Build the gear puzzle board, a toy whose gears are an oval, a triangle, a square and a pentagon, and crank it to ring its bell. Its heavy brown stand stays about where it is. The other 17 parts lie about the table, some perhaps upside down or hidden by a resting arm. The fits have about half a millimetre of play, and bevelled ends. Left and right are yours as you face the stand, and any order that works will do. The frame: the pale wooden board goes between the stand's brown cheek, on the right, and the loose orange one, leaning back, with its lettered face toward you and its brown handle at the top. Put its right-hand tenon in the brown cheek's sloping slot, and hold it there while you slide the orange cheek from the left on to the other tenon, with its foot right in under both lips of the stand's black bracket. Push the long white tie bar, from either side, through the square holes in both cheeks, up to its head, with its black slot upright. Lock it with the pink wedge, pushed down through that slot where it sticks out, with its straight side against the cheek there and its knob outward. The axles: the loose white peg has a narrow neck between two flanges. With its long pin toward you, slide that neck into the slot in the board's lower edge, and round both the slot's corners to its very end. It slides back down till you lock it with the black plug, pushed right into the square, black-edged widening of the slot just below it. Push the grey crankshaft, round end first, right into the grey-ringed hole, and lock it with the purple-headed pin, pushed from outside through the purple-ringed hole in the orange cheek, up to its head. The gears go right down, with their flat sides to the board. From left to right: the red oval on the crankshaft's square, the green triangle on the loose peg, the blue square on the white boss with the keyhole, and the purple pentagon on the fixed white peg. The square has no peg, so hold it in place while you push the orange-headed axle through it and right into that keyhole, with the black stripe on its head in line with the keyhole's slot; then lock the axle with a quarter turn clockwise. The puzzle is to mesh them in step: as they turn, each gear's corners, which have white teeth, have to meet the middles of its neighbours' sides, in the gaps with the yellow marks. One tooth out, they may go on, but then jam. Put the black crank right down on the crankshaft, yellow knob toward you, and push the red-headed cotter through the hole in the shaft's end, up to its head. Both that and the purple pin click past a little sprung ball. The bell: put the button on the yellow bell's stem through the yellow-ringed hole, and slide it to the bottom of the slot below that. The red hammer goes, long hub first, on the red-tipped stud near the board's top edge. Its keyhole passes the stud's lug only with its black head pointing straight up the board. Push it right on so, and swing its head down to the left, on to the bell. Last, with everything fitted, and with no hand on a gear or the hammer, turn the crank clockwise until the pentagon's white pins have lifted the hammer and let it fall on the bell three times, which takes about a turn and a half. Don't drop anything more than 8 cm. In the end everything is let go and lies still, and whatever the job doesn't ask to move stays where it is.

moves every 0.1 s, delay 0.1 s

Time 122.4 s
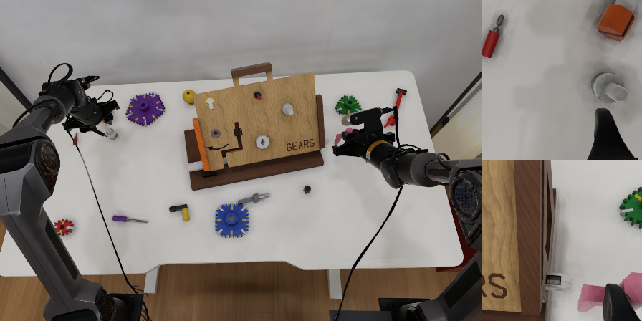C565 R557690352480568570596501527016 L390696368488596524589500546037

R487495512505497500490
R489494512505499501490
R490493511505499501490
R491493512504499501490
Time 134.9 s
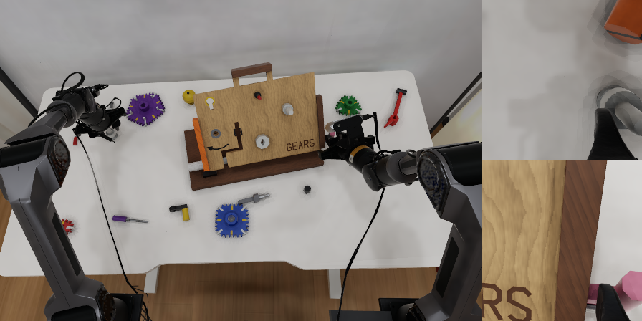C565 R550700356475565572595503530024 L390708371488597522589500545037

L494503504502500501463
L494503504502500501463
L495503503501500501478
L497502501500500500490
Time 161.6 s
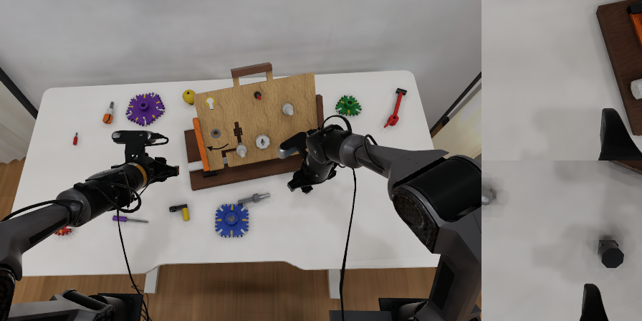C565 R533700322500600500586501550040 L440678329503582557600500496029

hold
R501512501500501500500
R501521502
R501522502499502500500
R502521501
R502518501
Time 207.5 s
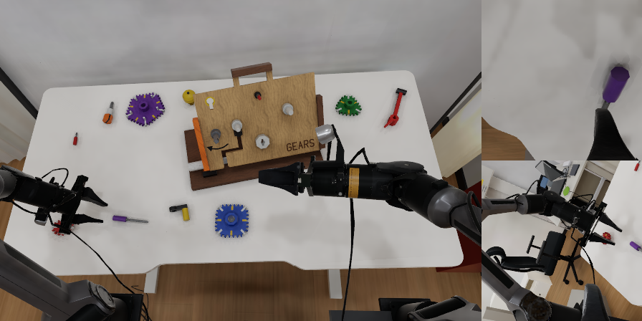C565 R502638304403519515524589539039 L399705305551586493512500599037

L510519501
L509518504
L508516505502500502500
L507514505502500502500
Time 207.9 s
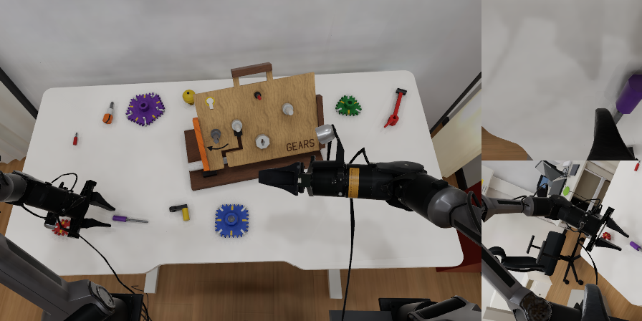C565 R502638304403519515524589539039 L402710304552585492512501599037

L505512505
L504510505
L503509504
L503509504
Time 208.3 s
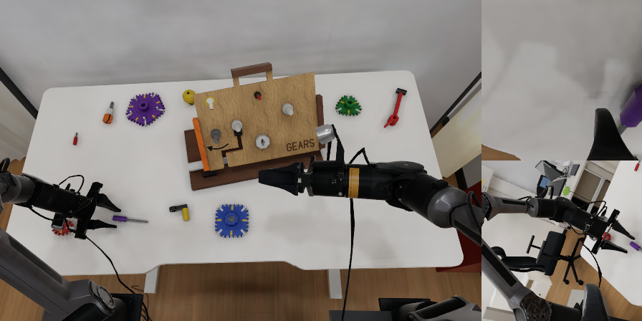C565 R502638304403519515524589539039 L404713304552585493513501599037

L503509504
L503508504
L502506504
L501504504
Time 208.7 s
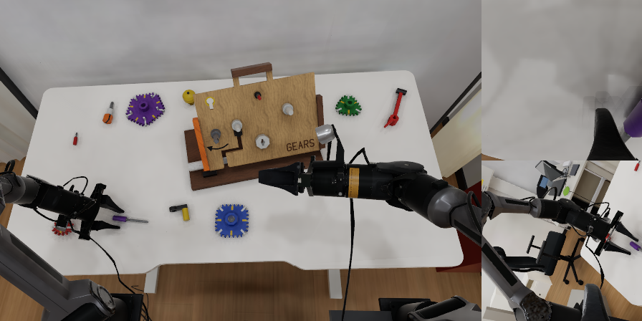C565 R502638304403519515524589539039 L405716304552585493513501599037

L500502503
L499502503
L499502503501499502462
L499502504501499502462
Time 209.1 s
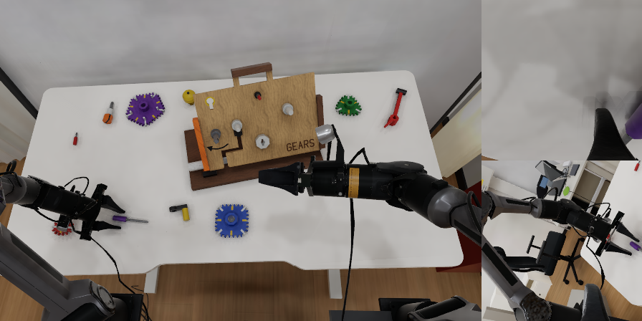C565 R502638304403519515524589539039 L406716304551585493512501599022

L499501503501500501478
L499501502501500501488
L499501502501500501488
L499501502501500501488
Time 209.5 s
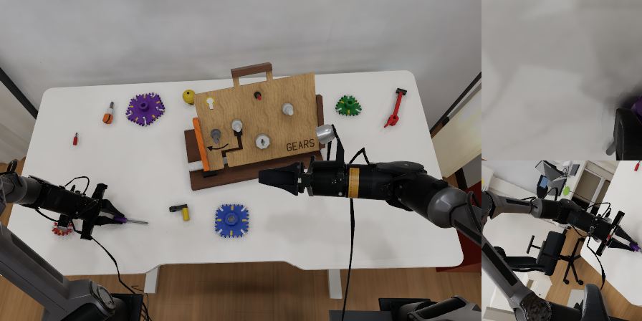C565 R502638304403519515524589539039 L406716305551586494512500599013

L499501502
L499500501
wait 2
L499488501
L500477502
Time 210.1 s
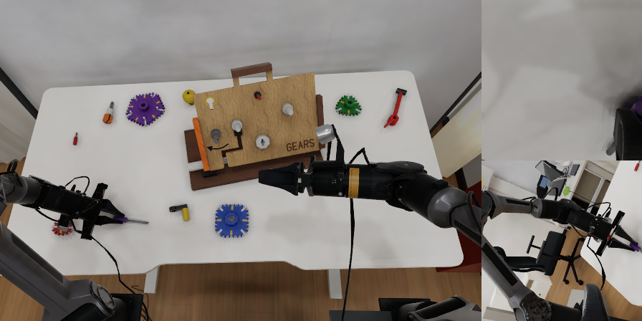C565 R502638304403519515524589539039 L406716305551586494513499599013

L507467517504497500490
L517462529507495499490
L524467534509495497490
L526473536510493496490
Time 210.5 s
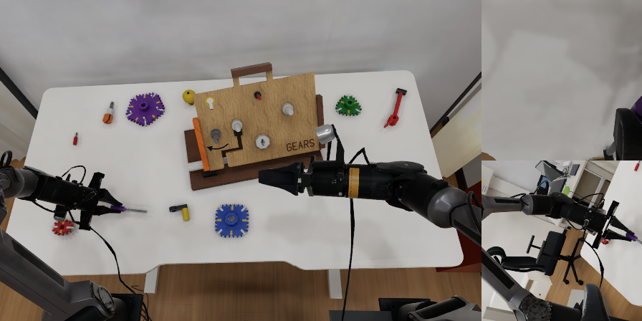C565 R502638304403519515524589539039 L407708312548588502510493599013

L525477536510493496490
L524478536510493497490
L523479536510493497490
L523478536510493497490
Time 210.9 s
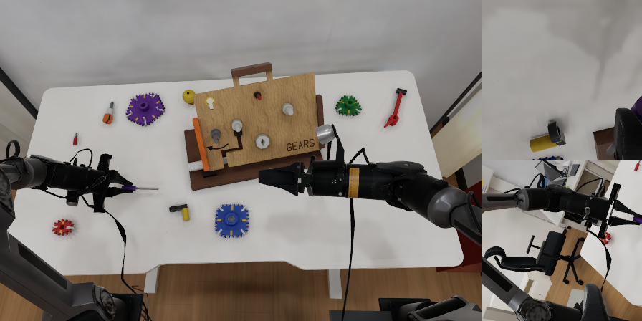C565 R502638304403519515524589539039 L417701325550585516500481598013

L524477536511493497490
L524475536511493497490
L524474536511493497490
L526474532510494496490
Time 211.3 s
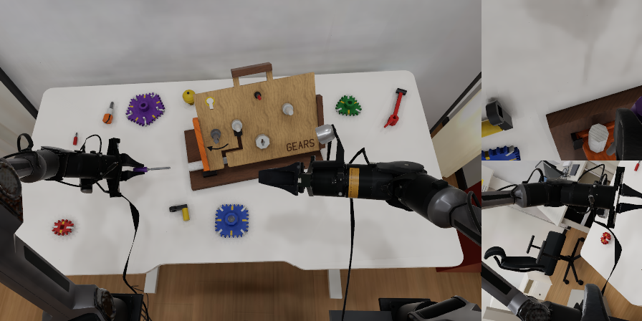C565 R502638304403519515524589539039 L425696335550582529491472595013

L525476528509495496490
L522478524508496497490
L518480520507497498490
L512483516506498498490
